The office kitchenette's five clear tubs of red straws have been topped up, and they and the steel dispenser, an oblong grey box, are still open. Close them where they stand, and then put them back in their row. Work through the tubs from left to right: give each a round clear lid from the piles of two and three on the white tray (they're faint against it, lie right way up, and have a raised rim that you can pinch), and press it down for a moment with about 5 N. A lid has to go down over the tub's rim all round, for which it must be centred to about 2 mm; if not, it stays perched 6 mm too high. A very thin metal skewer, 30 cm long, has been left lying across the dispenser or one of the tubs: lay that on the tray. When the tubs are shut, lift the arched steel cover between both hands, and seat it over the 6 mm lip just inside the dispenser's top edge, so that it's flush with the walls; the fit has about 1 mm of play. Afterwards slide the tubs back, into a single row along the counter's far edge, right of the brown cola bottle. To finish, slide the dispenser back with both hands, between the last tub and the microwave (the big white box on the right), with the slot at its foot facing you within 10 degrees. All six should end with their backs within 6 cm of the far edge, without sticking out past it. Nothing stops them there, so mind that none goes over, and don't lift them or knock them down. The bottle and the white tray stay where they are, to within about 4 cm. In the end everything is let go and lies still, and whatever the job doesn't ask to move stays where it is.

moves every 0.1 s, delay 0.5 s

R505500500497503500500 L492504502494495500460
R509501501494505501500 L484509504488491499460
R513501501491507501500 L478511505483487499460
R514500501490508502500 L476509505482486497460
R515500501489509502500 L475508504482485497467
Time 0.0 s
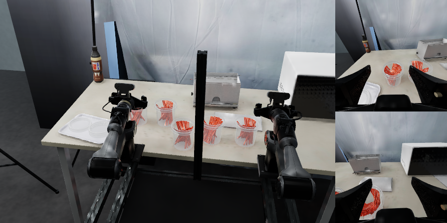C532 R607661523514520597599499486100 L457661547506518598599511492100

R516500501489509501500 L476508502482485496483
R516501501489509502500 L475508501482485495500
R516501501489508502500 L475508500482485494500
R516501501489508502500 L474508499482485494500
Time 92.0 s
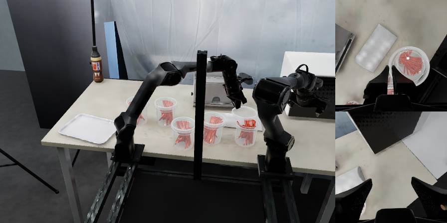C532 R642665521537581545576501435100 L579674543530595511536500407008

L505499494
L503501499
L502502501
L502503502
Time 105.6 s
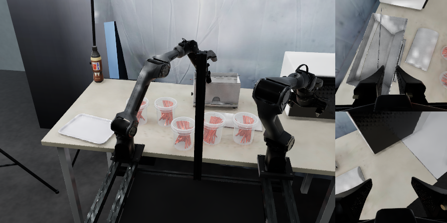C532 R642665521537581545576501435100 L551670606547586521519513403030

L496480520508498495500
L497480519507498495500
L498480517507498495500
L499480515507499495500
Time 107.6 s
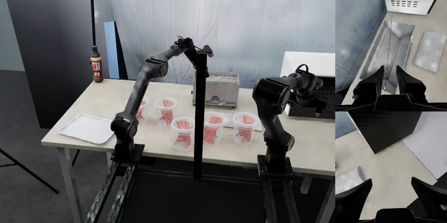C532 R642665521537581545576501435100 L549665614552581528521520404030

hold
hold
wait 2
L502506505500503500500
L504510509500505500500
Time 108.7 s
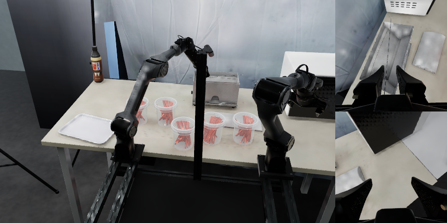C532 R642665521537581545576501435100 L551665614553580526517520404030

L500511506
L500511506
L501511505
L500511505
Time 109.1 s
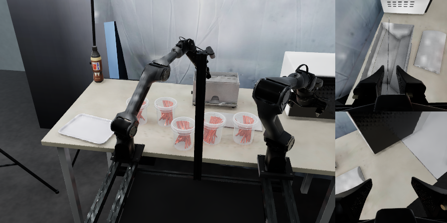C532 R642665521537581545576501435100 L553668616554581524513520403030

L500509503
L499506503
L498504502
L498505502
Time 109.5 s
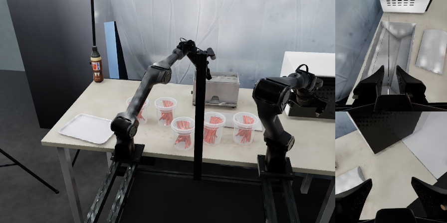C532 R642665521537581545576501435100 L554670617554581524512520403030

L498505502
L497505502
L498505502
L498505501
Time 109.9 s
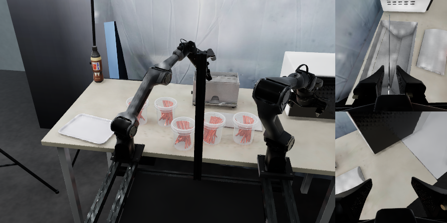C532 R642665521537581545576501435100 L554671617554581523512520403030

L499504501
L499502501
L500499502
L500498501
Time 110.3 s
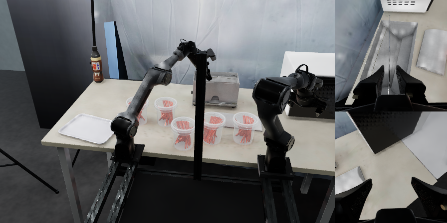C532 R642665521537581545576501435100 L554671617554581523513520403030

L500498501
L500498501
hold
hold
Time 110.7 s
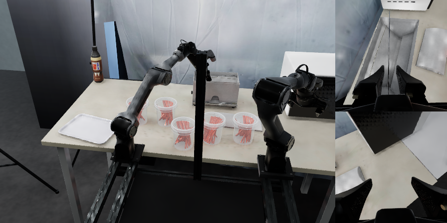C532 R642665521537581545576501435100 L554673617553582523513519403030

L500499501501500499470
L500498501501501499470
L500497500501501499484
L500496500
L501496499
L501497500
L501498500
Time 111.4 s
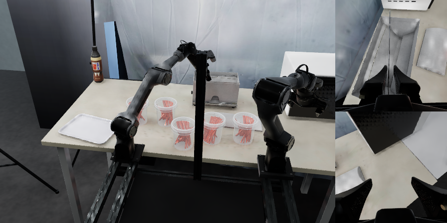C532 R642665521537581545576501435100 L554674618553582523514519403001

hold
L500490501506498496500
L500482501511495491500
L488478507510492492500
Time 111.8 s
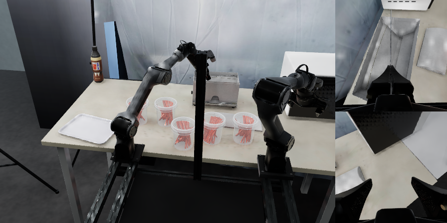C532 R642665521537581545576501435100 L554673617553581523513519403001

L476477513506490495500
L468482514501489499500
L460488514498487501500
L458492513497487501500
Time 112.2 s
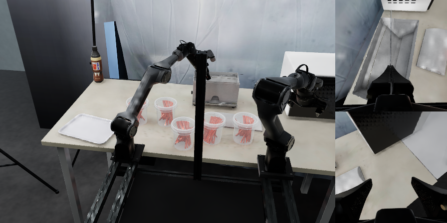C532 R642665521537581545576501435100 L553671617555579527515522404001

L456494512497487501500
L469497508497490501500
L469498506498490501500
L465497506498489501500
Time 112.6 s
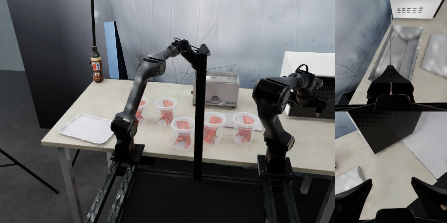C532 R642665521537581545576501435100 L545663621556574537527527407001

L459497506497488501500
L468497506498490501500
L466498505498490501500
L463499503498489501500
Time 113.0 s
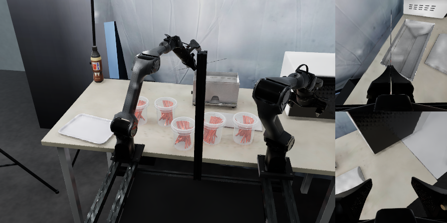C532 R642665521537581545576501435100 L533660625551575542538525411001

L458499503497488501500
L467499504498490501500
L466500502498489501500
L463501499498488501500
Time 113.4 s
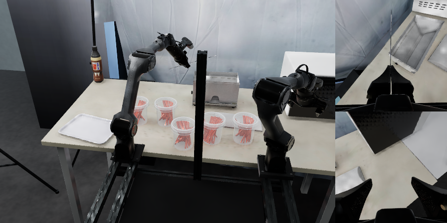C532 R642665521537581545576501435100 L522657626546576546547523415001

L458501498498487500500
L468500500499490500500
L467501499499490500500
L463502497498489500500
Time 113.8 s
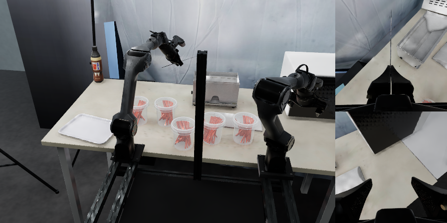C532 R642665521537581545576501435100 L510656627540577550557522421001

L458502494498487500500
L467502497498490501500
L466502495499489501500
L463504493498489500500
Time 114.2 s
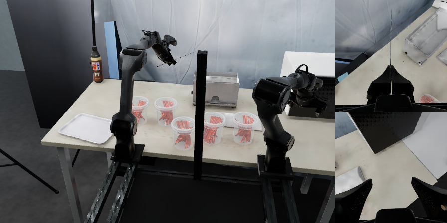C532 R642665521537581545576501435100 L499655627534577553566521427001

L458505490498487500500
L468504494499490500500
L468505492499489500500
L465506489499488500500
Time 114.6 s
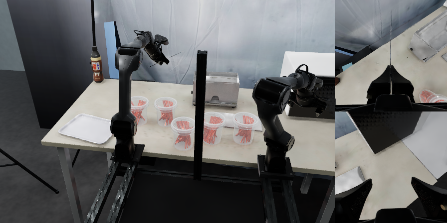C532 R642665521537581545576501435100 L487654625528578556574520435001

L460507485498487499500
L456508484498486499500
L457509482499486499500
L459510481499486499500
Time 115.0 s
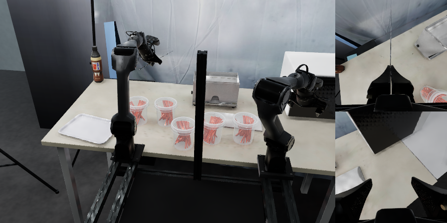C532 R642665521537581545576501435100 L476654622522579558581518444001

L471508487499490500500
L472508486499490500500
L469510482499488499500
L465513477499486499500
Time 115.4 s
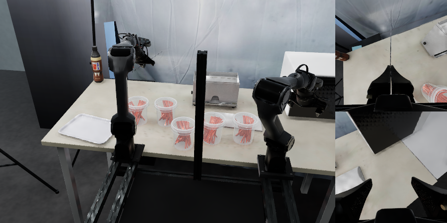C532 R642665521537581545576501435100 L463655617515579559589516456001

L473511484499490499500
L474512483499490499500
L473514479499489499500
L470516474499487498500
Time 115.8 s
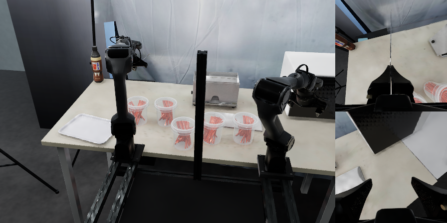C532 R642665521537581545576501435100 L453657612509579560593515467001

L468518472499486498500
L469519471499486498500
L470521470500486498500
L480515479500490499500
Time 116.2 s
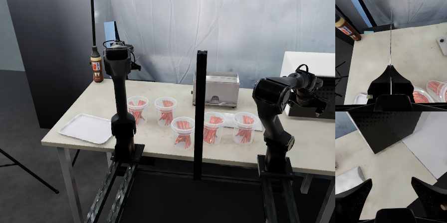C532 R642665521537581545576501435100 L444660605502580560597513479001

L482517479500490499500
L482519476500489498500
L479524470500487498500
L485518479500490498500
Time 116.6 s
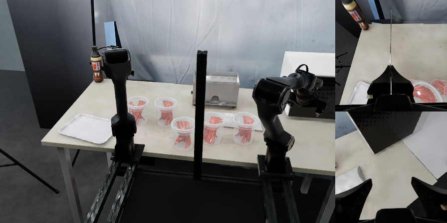C532 R642665521537581545576501435100 L434665595495580560599511494001

L487518479500490498500
L486521476501489498500
L484526469501487497500
L489520478500491498500
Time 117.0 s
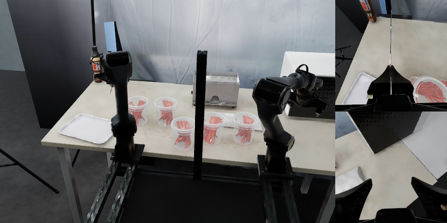C532 R642665521537581545576501435100 L427671587489580559599509506001

L490521478500491499500
L490523475500490500500
L488529469500488500500
L491522476500491499500
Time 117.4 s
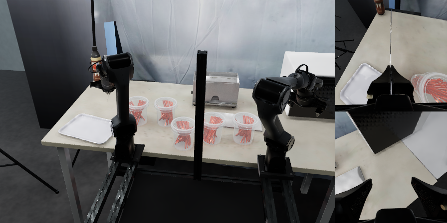C532 R642665521537581545576501435100 L422677579483580558598507519001

L491522476499491500500
L491524474499491501500
L490530468498489502500
L493524475498491501500
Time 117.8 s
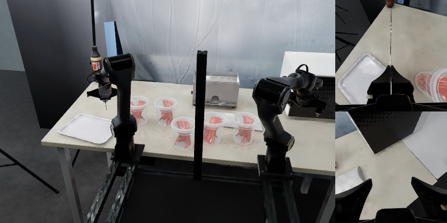C532 R642665521537581545576501435100 L419684571478580556595506529001

L493524474497492502500
L492526472495491502500
L492528469494491503500
L494525473494493503500
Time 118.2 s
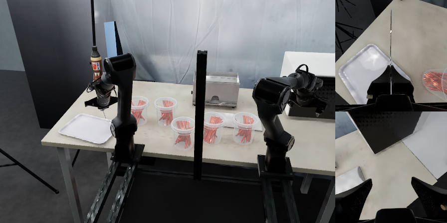C532 R642665521537581545576501435100 L416691562471580553592507540001

L495522478494495503500
L497521482494496502500
L498520485494497501500
L500518487495498501500
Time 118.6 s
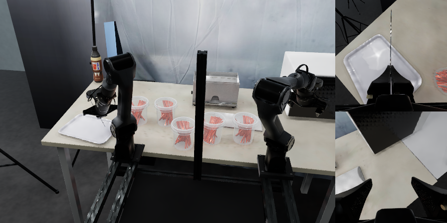C532 R642665521537581545576501435100 L413697554463580548587511549001

L501514490496499501500
L502513493497499500500
L503514495
L504515497
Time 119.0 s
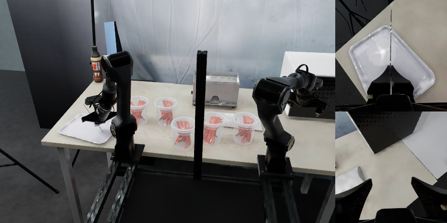C532 R642665521537581545576501435100 L411702549458580542583516553001

L505515498498501498500
L505513498498502498500
L505510498498502499500
L505508497
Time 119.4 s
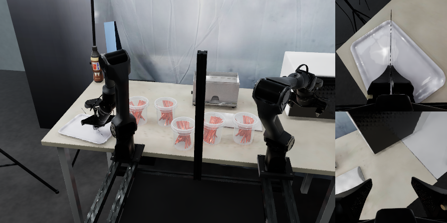C532 R642665521537581545576501435100 L410705547455580539581519555001

L505507496
L506507496498501498500
L506507497498501498500
L505506498
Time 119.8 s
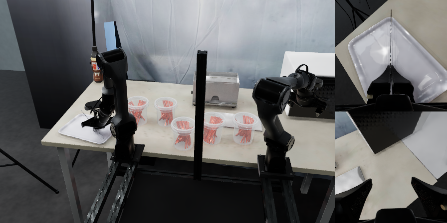C532 R642665521537581545576501435100 L410707547455580539582519555001

L503503499
L502502499
L502502499
L502502498
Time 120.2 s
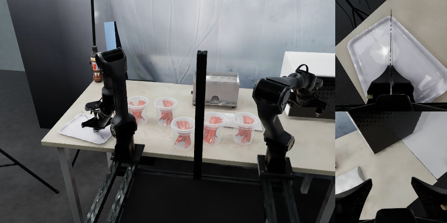C532 R642665521537581545576501435100 L410708546455581539581519555001

L502502498
L502502498
L501502498
L501502498
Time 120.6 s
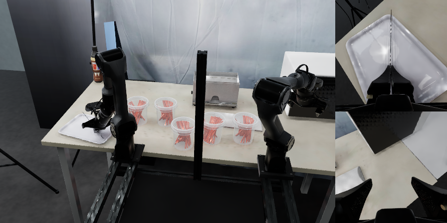C532 R642665521537581545576501435100 L410708546455581539582519554001

L501502499
L501502499
L501502499
R500500500500500500460 L501502499499500499514
R500500500500500500460 L501501499499500499512
R500500500500500500460 L502502499499500499508
R500500500500500500460 L502502499
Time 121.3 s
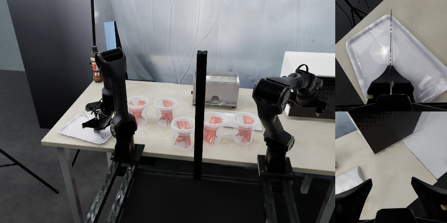C532 R642665521537581545576501435100 L410708546455580539582519554001

R500500500500500500460 L502502499
R500500500500500500464 L503502499
R500500500500500500480 L502501499
L502501499
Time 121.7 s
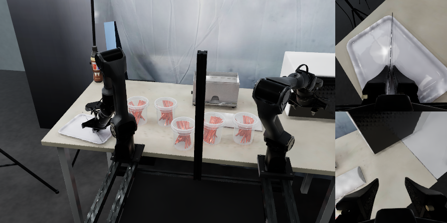C532 R642665521537581545576501435053 L410708547455580539582519554012

L501501499
L501501499
L501501499
R498503504499498502500 L506493511502503496500
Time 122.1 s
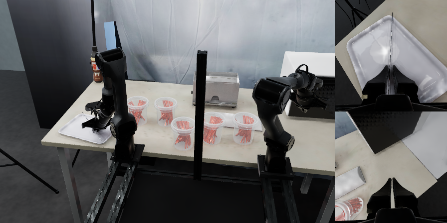C532 R642665521537581545576501435000 L410708547455580539582519554012

R496505507499495503500 L511484523505506493500
R494507510499494503500 L514479530507507492500
R493507511499493504500 L512470536509508495500
R493507512499493504500 L508463541510507498500
R494506513499492503500 L506461541510507499500
R493506514500492503500 L509461540509506499500
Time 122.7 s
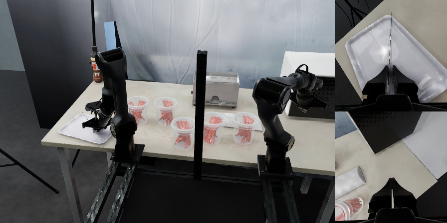C532 R642666521536582545577501436000 L413708548461583540584515552012

R493506514500492504500 L511461540509506499500
R494505514500493504500 L511462538508506500500
R494505514500493503500 L514463538508505500500
R493505514500492503500 L516463538507505501500
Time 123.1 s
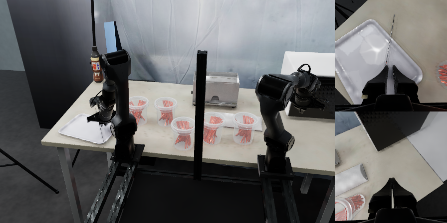C532 R640668524529584545581504441000 L420702557473585546590505543012

R493505513500492503500 L517465537508505501500
R494504514501492503500 L520465537508505501500
R493505514501493504500 L524466537509505500500
R493505514501493504500 L524468536509504499500
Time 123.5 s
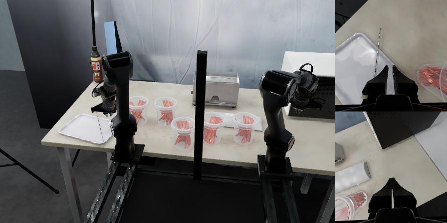C532 R638671528521586546584507447000 L426695566482585549594500535012

R493505514501493503500 L526470535508505499500
R493505514501492503500 L529472534508505498500
R493505513501493503500 L531475533507505498500
R493505514501493503500 L533476531508505498500
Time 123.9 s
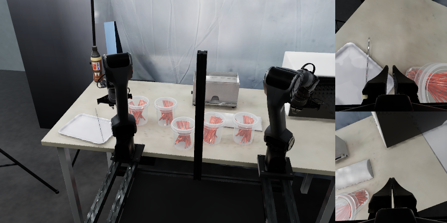C532 R636673531514587547588511454000 L434688574486585551596499528012

R493505514501493503500 L535477530508505498500
R493505514501493503500 L534479528508505497500
R493505514502493503500 L536480528507505497500
R493505514502493503500 L539480527507505496500
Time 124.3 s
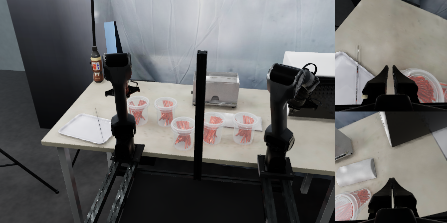C532 R634675535507587548591515460000 L444683582492585553598496522012

R493505513502493503500 L539480526507504496500
R493505513502493503500 L541481523507504496500
R493506514502493503500 L543483522507505495500
R493506513502494503500 L541484520507505495500
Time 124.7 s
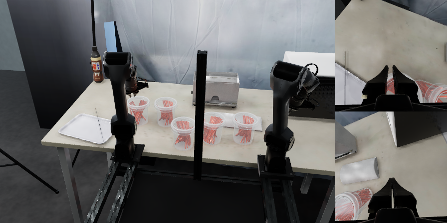C532 R632677539500587549592518467000 L455681588497584554599494515012

R493506513502494503500 L542484519507505495500
R493506513502494503500 L545485517507504495500
R493505513502494503500 L544485516507504495500
R493506513502494503500 L545486514507505494500
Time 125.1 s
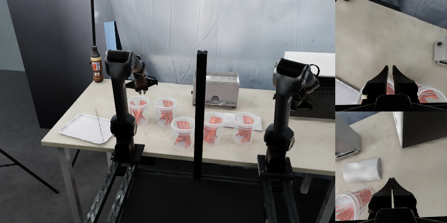C532 R630679542494586551594522473000 L468680592502584554599491509012

R492506513503495503500 L546487513507505494500
R492506512503495503500 L545487512507505494500
R492507512503495502500 L547488510506505493500
R493508512502495502500 L548489509506505493500
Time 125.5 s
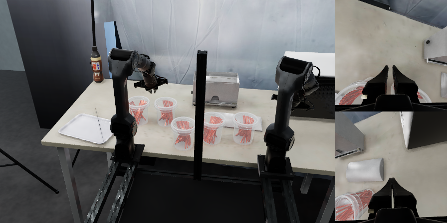C532 R629682546488585551594526479000 L482680594507584554599489504012

R493507512502495502500 L548489508506505493500
R494507511502495502500 L549490506506505492500
R494508511503495502500 L549490504506505492500
R493508511503496502500 L549490504506505492500
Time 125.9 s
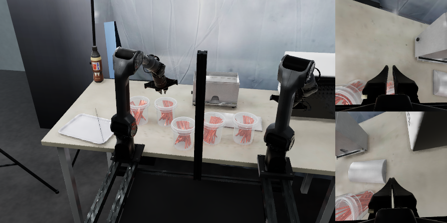C532 R627684549483583553594529484000 L494681594512584553599487498012

R493508511503496502500 L550491502506505491500
R493509511503496502500 L551492500506506491500
R493509510502496502500 L549492499506506490500
R494509510502497501500 L549493498506506490500
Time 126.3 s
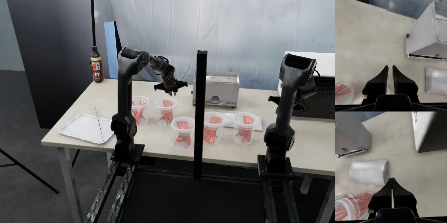C532 R625687552479582553594531489000 L507684592517584551599485493012

R494509509502497501500 L550494496505506490500
R494509509502497501500 L549494495505505490500
R494510508502497501500 L549496493504506490500
R494510508502497501500 L548497492504506490500
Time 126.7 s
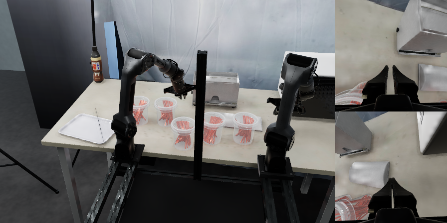C532 R624690555475580554594533493000 L520688589521584550598483489012

R494509508502497501500 L545497492503506490500
R495506506 L536493496503504490500
R495505505 L532492497503504491500
R496505504 L529492497503503491500
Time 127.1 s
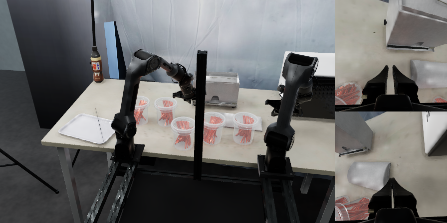C532 R623693558473579555594534496000 L531692585525584549597480484012

R496505504 L528492497503504491500
R496504503 L527491498503504491500
R495503502501498501500 L525490500503503491500
R495503502 L523489501503503491500
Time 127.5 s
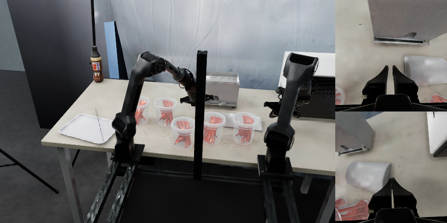C532 R622696559472578555594535498000 L539696581529584547596478481012

R495503502 L523488501503503491500
R495503502 L523487501503503491500
R495503502 L522488500503503491500
R495502502 L521487501503503492500
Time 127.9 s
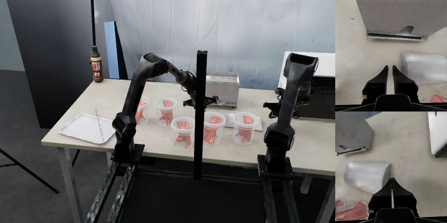C532 R622697560472578556594535498000 L543699578530584546595477479012

R496501501 L519486502503503492500
R496500501 L517485503502503492500
R496500500 L517484504502502492500
R496500500 L516484504502502492500
